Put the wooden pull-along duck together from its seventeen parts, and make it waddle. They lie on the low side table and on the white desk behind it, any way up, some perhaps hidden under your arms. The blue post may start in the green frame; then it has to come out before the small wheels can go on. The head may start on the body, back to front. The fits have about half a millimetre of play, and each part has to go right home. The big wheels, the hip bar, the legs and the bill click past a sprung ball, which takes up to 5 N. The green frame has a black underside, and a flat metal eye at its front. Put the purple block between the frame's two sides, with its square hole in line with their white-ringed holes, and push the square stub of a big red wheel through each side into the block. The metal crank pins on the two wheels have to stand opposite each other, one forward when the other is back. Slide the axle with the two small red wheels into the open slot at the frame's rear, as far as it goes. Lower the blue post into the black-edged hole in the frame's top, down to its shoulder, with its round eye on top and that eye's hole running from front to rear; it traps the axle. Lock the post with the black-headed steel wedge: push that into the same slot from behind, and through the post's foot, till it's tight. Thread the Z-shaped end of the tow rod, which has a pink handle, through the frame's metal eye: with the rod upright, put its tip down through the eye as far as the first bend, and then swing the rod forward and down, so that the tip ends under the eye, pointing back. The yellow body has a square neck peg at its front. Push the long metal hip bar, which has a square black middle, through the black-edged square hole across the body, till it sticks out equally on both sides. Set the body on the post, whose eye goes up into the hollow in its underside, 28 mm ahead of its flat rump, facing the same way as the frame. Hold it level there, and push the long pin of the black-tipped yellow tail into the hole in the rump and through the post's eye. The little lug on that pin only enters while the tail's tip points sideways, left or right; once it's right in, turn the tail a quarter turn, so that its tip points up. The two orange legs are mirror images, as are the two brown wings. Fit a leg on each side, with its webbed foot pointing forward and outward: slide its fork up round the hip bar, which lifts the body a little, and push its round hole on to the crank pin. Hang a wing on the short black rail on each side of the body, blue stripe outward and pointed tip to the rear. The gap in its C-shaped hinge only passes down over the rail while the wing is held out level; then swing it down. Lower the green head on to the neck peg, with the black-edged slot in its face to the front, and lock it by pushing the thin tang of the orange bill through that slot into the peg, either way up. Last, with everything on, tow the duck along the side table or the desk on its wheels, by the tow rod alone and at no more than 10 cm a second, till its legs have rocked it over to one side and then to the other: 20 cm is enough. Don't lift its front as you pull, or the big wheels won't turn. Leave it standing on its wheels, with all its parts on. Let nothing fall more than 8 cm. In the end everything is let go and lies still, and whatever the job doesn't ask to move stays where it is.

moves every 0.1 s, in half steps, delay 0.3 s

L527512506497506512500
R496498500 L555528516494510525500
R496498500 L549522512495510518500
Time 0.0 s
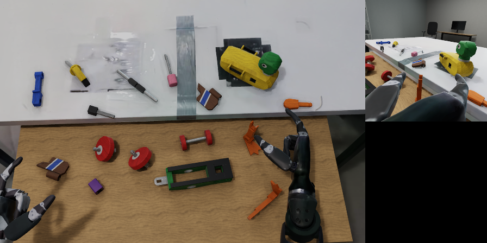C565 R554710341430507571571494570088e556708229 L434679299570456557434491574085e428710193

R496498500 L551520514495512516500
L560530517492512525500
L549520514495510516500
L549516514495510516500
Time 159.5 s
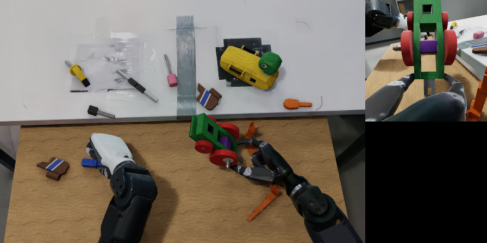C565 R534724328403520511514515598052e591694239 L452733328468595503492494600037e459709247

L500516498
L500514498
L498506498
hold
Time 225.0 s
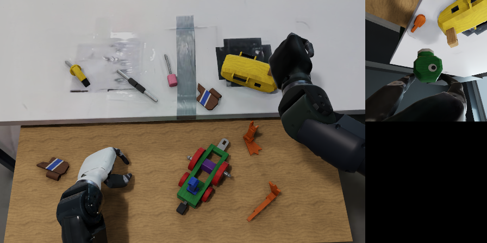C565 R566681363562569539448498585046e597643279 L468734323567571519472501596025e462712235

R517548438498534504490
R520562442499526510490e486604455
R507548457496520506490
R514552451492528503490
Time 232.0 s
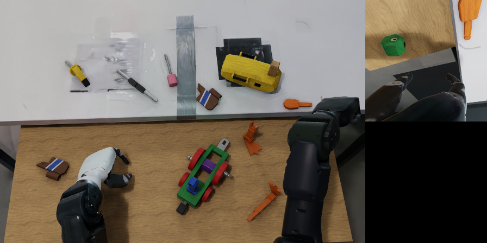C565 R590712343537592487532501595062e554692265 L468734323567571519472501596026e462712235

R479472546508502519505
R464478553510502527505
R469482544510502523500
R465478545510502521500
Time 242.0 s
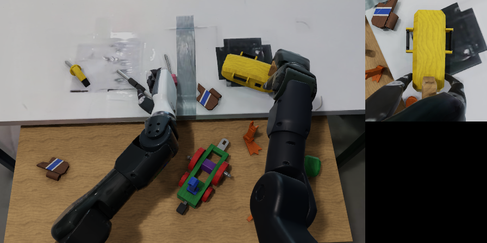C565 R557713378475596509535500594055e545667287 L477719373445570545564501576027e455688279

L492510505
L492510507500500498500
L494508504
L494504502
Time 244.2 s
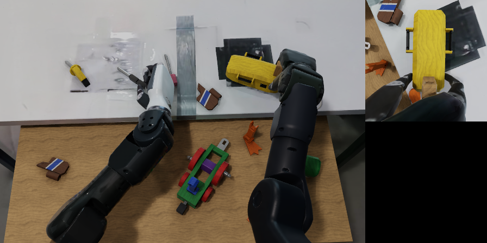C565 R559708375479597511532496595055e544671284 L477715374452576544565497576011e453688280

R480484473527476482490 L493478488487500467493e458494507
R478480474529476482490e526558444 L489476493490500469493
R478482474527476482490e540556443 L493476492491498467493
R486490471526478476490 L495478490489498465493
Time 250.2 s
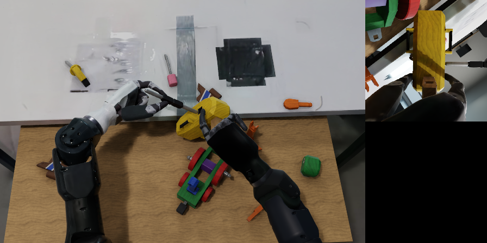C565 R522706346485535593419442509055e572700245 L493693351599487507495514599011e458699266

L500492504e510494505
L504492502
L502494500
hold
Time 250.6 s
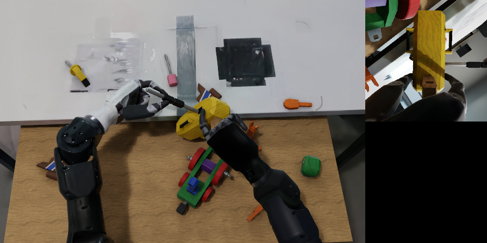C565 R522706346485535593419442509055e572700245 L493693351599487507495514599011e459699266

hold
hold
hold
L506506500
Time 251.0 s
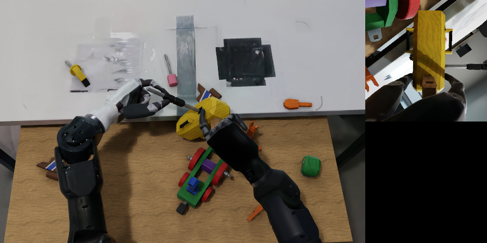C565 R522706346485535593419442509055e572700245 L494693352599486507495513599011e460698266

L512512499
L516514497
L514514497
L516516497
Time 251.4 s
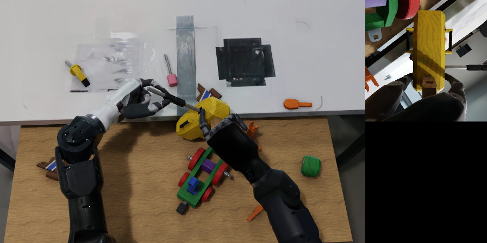C565 R522706346485535593419442509055e572700245 L494693351599486506496513599011e460698266

L522522496
L526524494
L524524494
L516516495
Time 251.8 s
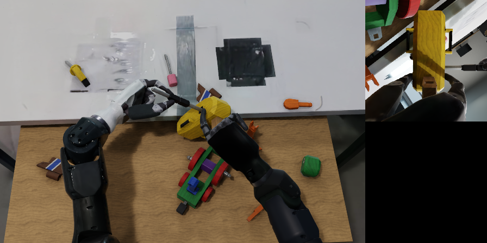C565 R522706346486534593419442509055e572700245 L497694352599486507495512599011e462698266

L514514497
L514514497
L516516495
L514516495
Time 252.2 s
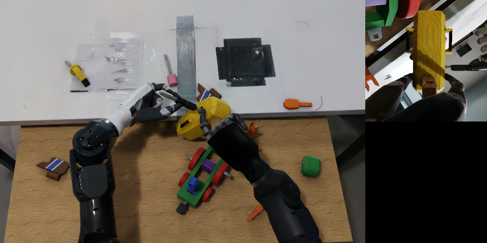C565 R522706346486534593419442509056e572700245 L501697351599486506495513599011e464699265

L514516495
L514516495
L514514495
L508512497
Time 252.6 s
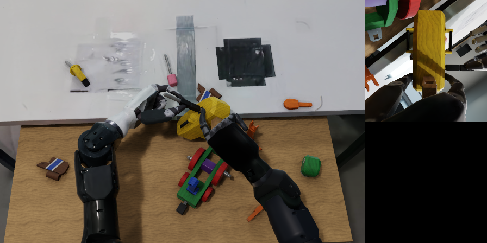C565 R522706346486535593419442509056e572700245 L503698351599486507495512599011e465699264

L506508498
L504506496
L504504496
L504504498
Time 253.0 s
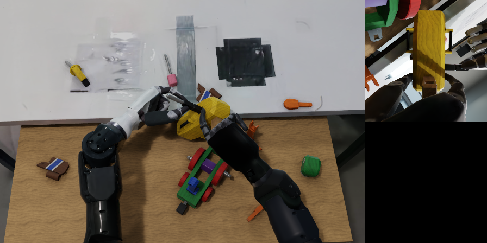C565 R522706346486535593419442509056e572700245 L504700351599486507495513599011e466699263

L504506498
L502504498
L502504498
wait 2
L506504498
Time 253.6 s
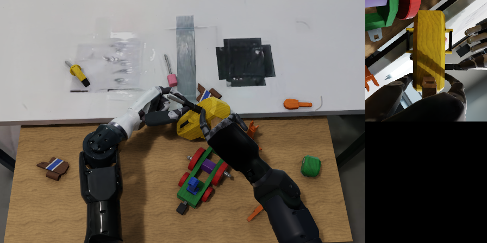C565 R522706346486535593419442509056e572700245 L505700351599486507495513599011e466699263

L510508497
L510506497
L510506499
L512508499
L512508497
L506504498
L504504500
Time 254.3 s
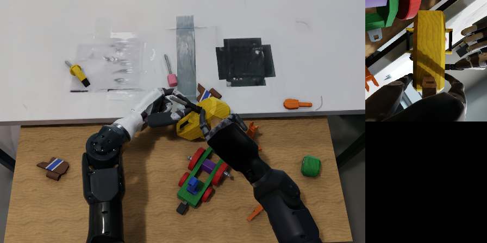C565 R522706346485535593419442509056e572700245 L506701351599486507495513599011e467699263

L504502498
hold
hold
L506504500
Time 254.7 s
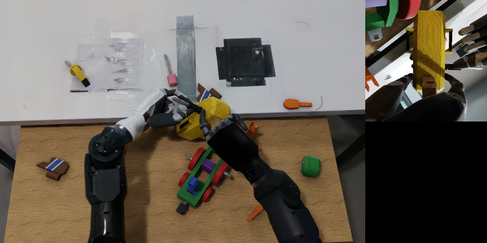C565 R522706346486535593419442509056e572700245 L507702351599486507495513599011e467699263

L512508497
L510508497
L512508497
L514510497
L514510497
L510506497
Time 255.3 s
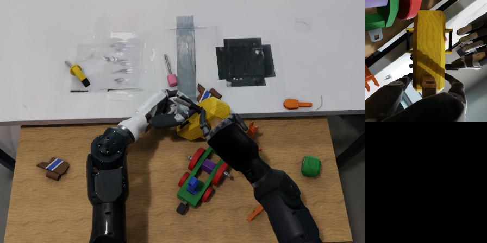C565 R522707346486535593419442509056e572700245 L508703350599486507494513599011e468699262

L506504498e492504497
L504502498e492504497
L502504498
hold
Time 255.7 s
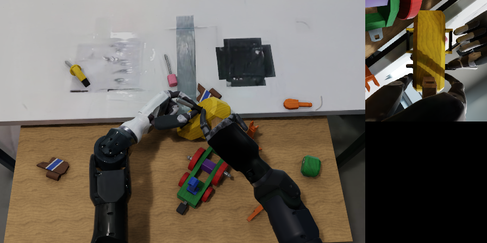C565 R522707346486535593419442509056e572700245 L510704350599486507494512599011e468699262

hold
L504500500
L506500500500500502494
L506500502
L506498502
L504498500
L504498500
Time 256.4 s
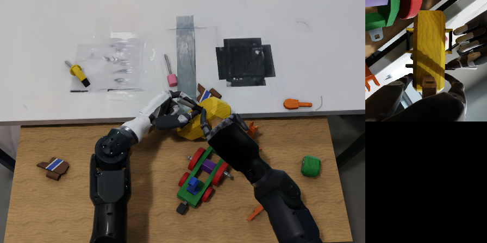C565 R522707346486535593419442509056e572700245 L510704350599486507494512599011e468699262

L504498500
L504498500
L504498500
hold
hold
hold
L502502498
L504504498
L504504498
L502504498
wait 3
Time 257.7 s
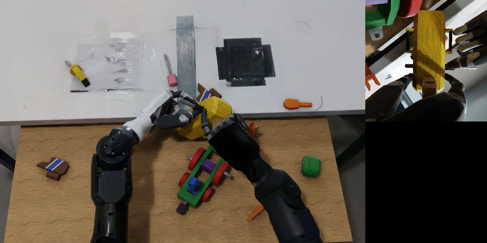C565 R523706346486535593419442510056e572700245 L511704351599487508494512599011e468699262

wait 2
L498502500500500500518
L498500500500500500518
L498500500500500502511
L498500500500500502505
hold
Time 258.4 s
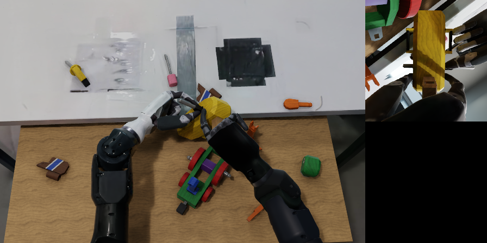C565 R522706346486535593419442509056e572700245 L511704350599487507494512599014e468699262

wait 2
L486488503
L474478506
L465474513
R502504500 L461472515
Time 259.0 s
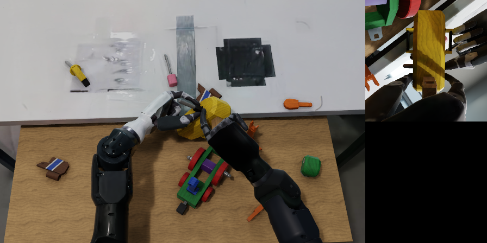C565 R522706346486534593419442509056e572700245 L511704350599487506495512599019e468699262

R506504502 L457470517502494500500
R508504501 L455466519504494498500
R508504501 L465474519504494498478
R506504502 L475486516504492500478
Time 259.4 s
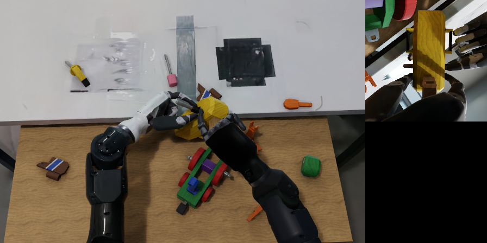C565 R521706346485534593419442508056e572700245 L508702349599488504498514599019e466699262

R506504502 L485490511502494500493
R506504502 L485492511
R504504502 L485492511
R504502502 L487492511
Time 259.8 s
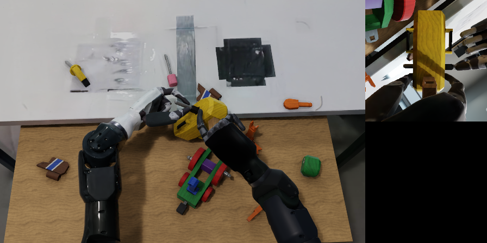C565 R520706345484534593419442507056e572700245 L505700350599487504497513599008e465699263

L489494509
L488494507
L490494507
L494496504
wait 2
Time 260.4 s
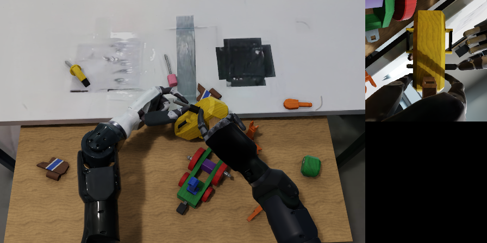C565 R521706346485534593419442508056e572700245 L504699350599487506496513599008e465699263

L502504500498502502496
L508506499496506504496
L512508497498504504496
L516510495
L516510495
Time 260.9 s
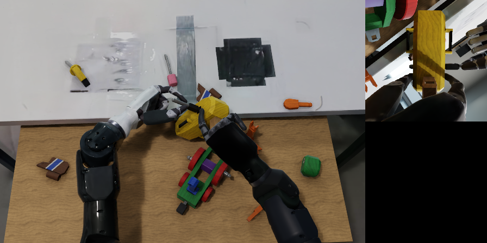C565 R521706346485534593419442509056e572700245 L504699351599487506496513599008e464699264

R496498498 L516514495
R494498498 L518516495
R494498498 L516514495
R494496496 L512512495
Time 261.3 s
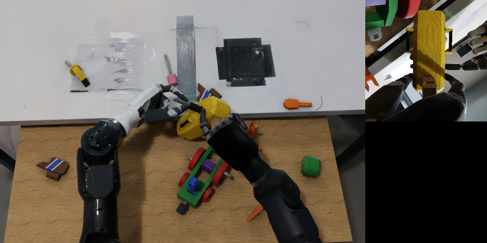C565 R522706346486535593419442510056e572700245 L505699351599488505496513599008e464699264

R494496496 L510508495
R494496498 L510508495
R494496498 L508508495
R496496498 L508508495
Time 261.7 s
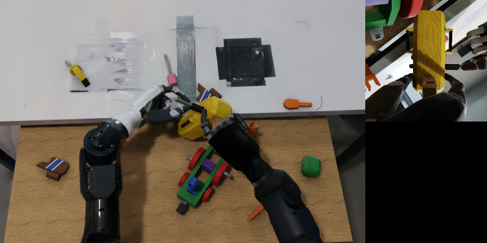C565 R523707346486535593419442510056e572700245 L506699351599488506496513599008e465699264

R496498498 L506506496
L504506496
L504506496
L502504498
L502504498
hold
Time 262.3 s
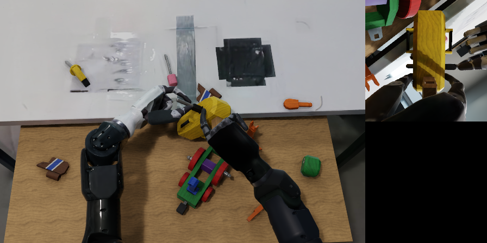C565 R522706346486535593419442509056e572700245 L506700351599489505496513599008e465699264

hold
L504500498500502498496
L506498496500502496496
L510502495
L514506495
L514504495
L516504495
L518506495
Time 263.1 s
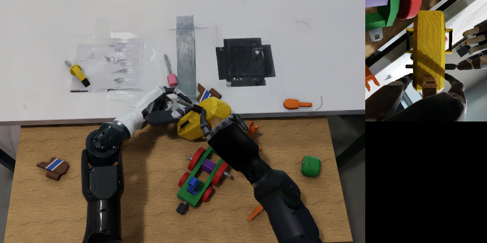C565 R522707346486535593419442509056e572700245 L507700351599488505496513599008e465699264

L515506493
R498496500 L512504493
R496496500 L510502493
R498496500 L510502495
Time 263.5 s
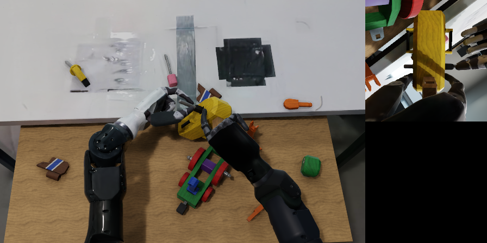C565 R523707346486535593419442510056e572700245 L508701351599487506496512599008e466699263

L510502493
L510502493
L508502495
L506502496
L506500496
hold
R504504502 L500496500
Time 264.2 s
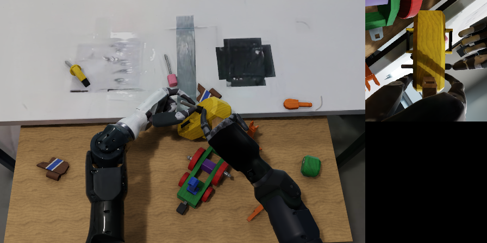C565 R522706346486535593419442509056e572700245 L509702350599487506496513599008e466699263

R504506502 L498496500
R504506502
R504504502
R504504502 L502498500502500502496
R504504502 L504500500502500504496
R504504502 L506504500
R504504502 L510506497
L508504499
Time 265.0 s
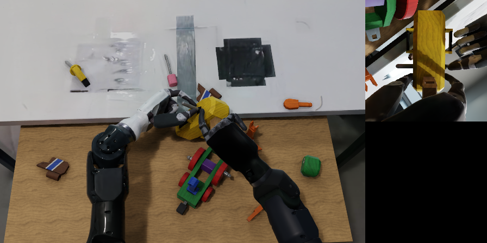C565 R521706346485534593419442508056e572700245 L509702350599488505497513599008e467699263

L506502498
L506500498
L506500498
L506500498
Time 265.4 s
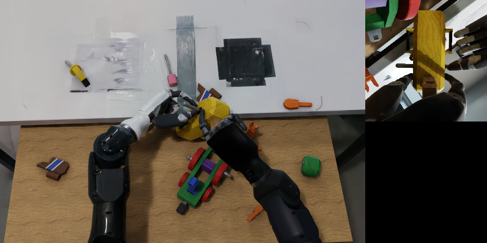C565 R522706346485535593419442509056e572700245 L510703350599489506496513599008e467699263

L506500498
L504500498
hold
hold
hold
L504500500
L506500498500498502496
L504500498
L504498498
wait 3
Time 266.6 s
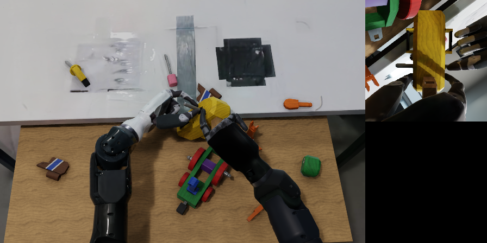C565 R522706346486535593419442509056e572700245 L510703350599490507495511599008e468699262

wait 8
L504500498
L506500498
L506502498
L504502498
L504502498
R496500498 L504502498
L504502498
L504502498
R496498500 L504502498
R496498500
R496498498
R496498498
R496498498
R496498498
R496498498
R496498498 L504502498498500502496
R496498500 L506502498
R496498500 L506498498
R496498500 L506498498
R496500498 L506500498
R494500498 L504500498
R494498500 L504500498
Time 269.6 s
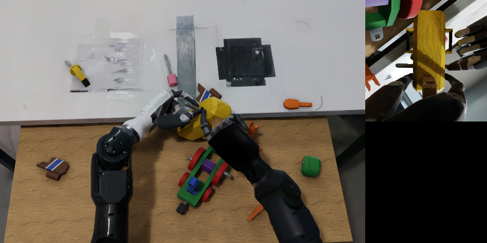C565 R522707346486535593419442509056e572700245 L511703350599491507494511599008e468699262

R494498500 L504500498
R494498498 L504500498
R494498498 L504500498
R494498498 L504500498
R494498498 L504500498
R494498498 L504500498
R494498500 L504500498
R494498498 L504500498
R494498498 L504500498500500500530
R494498500 L504500498500500500530
R494498498 L504500498498500500519
R494498498 L496500504500498500506
R494498498 L496500504
R494498498 L496500502
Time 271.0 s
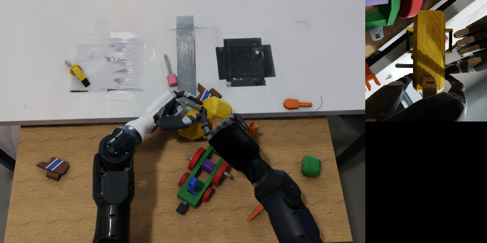C565 R523707346487535593419442510056e572700245 L512703349599491506495511599026e469699261

R496498498 L496500502
L488492505
L481484510
L475480510
L469480514
R502504498 L473484514502496500469
R504506498 L479488514504496500469
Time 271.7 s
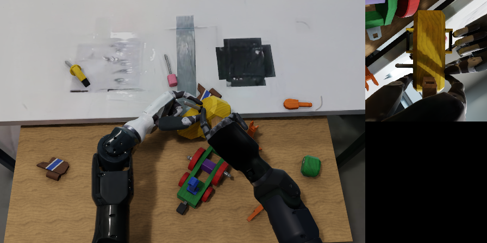C565 R522706346486534593419442509056e572700245 L512703349599491505496513599028e468699262

R504506500 L481490514504496500485
R512508503 L483492511
R510506503 L483494511
R510506503 L483492511502494502500
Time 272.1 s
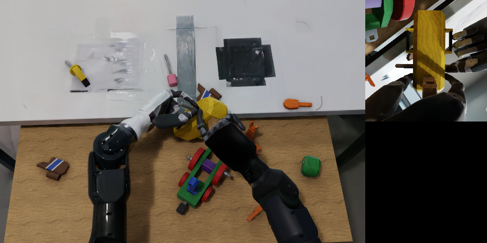C565 R520705345484534593419442507056e572700245 L510701349599490505497513599006e468699262

R508504501 L483496511
R506500502 L488498507
L492500505
L494500504
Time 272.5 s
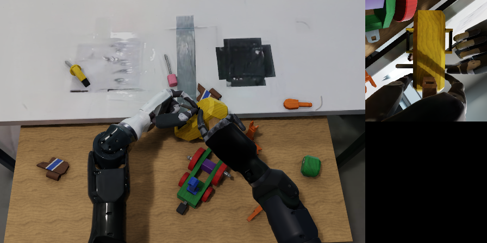C565 R521706345484534593419442508056e572700245 L510701349599490504497513599001e467699263

L494500504
L494500504
L496500502
L496500502
L496502502
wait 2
